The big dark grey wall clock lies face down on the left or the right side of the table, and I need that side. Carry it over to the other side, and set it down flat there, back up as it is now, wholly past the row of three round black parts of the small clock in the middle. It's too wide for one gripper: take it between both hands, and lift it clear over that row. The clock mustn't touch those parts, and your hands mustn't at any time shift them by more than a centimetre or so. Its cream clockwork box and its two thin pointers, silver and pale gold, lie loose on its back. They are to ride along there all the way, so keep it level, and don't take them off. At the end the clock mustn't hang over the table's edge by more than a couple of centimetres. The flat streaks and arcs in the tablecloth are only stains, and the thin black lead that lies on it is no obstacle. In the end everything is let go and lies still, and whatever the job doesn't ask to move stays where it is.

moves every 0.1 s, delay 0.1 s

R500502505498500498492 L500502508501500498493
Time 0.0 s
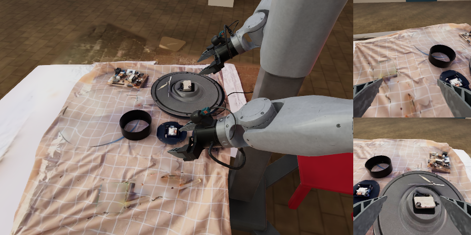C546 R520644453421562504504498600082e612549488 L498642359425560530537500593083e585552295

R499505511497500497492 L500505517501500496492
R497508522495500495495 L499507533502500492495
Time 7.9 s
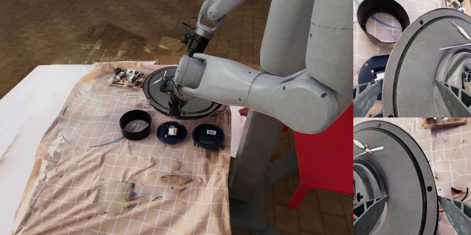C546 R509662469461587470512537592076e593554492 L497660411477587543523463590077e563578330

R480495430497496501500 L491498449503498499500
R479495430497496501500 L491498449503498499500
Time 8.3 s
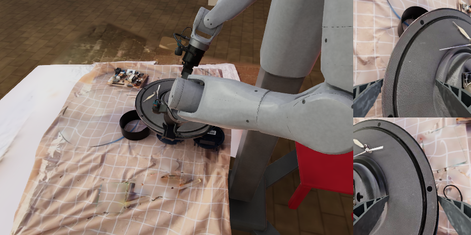C546 R503662447462588470509536593076e590562485 L493660389476587543520461590077e563573315

R478493430496497502500 L490498449
R479493430497497502500 L491498449502498499500
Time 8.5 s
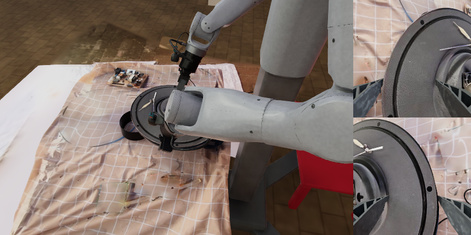C546 R499661436463588469508536593076e587566480 L490660377475587543519461590077e563570309

R480493429497496501500 L490499449502498499500
R480494429497496501500 L490499449502498499500
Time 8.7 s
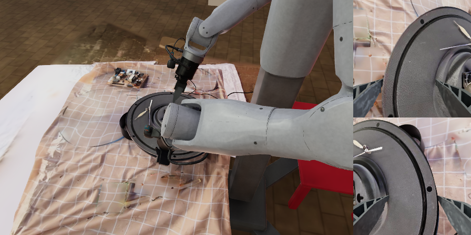C546 R496661424463588469506535593076e584570474 L488660366475587543518461590077e563566303

R480493429497497501500 L490499449502497499500
R481493429497497500500 L489499449502497500500
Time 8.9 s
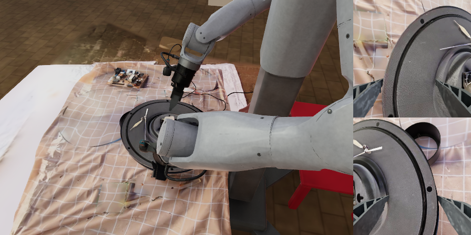C546 R493661413463588469505535594076e580573467 L486661355474587543516460590077e562563298

R481493428497496500500 L489499449
R481494430497496501500 L490501451502498499500
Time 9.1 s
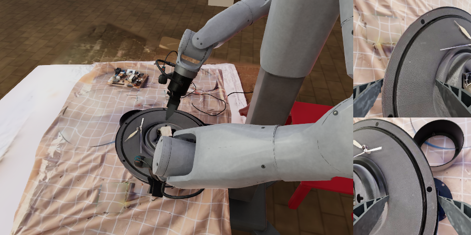C546 R490661402464588469503534594076e576576460 L484661343473586543515460590077e560559294

R481495431497497501500 L489503452502498499500
R483503438497497501500 L488509459502498500500
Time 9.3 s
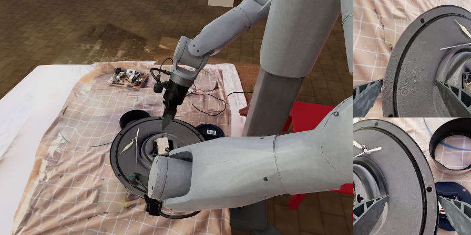C546 R487662391465588469502534594076e571577452 L483662332473586543513459590077e558557292

R485509443497497501500 L489516465
R491518459497498500500 L494525480
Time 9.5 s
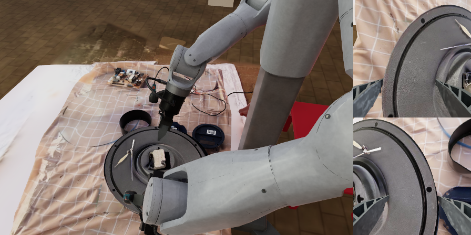C546 R484664382465588468501534594076e566578445 L481664323473586543512459590077e555556291

R494523469497498501500 L495529491502499500500
R497525482 L498529504503499500500
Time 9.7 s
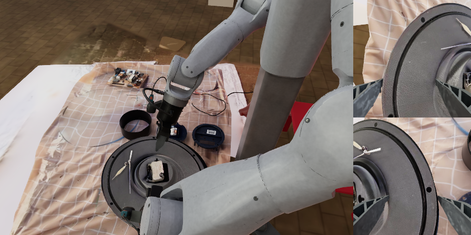C546 R483669376465588467500535594076e562577439 L480670317473587542512460591077e551558294

R498522487 L498526508
R498517489 L497521511
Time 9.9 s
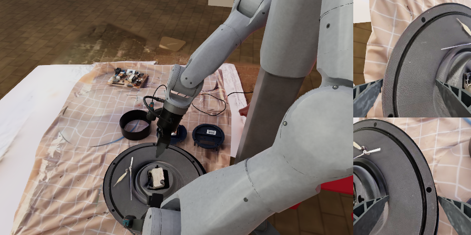C546 R483675375465588467500535594076e558576436 L480676316472586542511459591077e547561298

R498513489 L497517511
R497508488 L496512510
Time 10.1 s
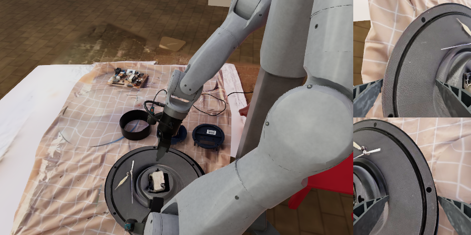C546 R483679375465588467500535594076e556575433 L480680316472586542511459591077e544564302

R497505488 L497509510
R498500492 L496503507
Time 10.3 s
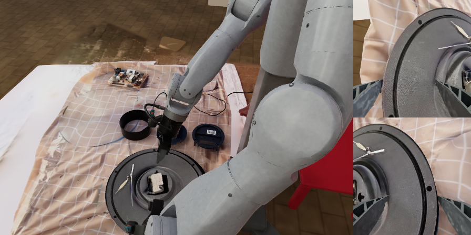C546 R483682375465588467500535594076e554574431 L480683316473586542511459591077e541565305

R498497496 L497499504
R499497500 L496498500
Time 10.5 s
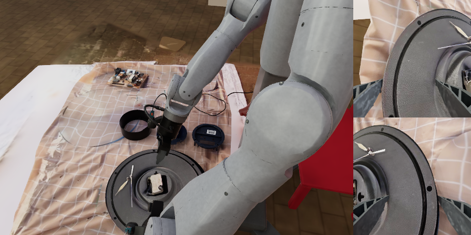C546 R483682375465588467499535594076e553573430 L480684316473586543511459590077e540565306

R500499503 L497499497
R500500503 L496499497
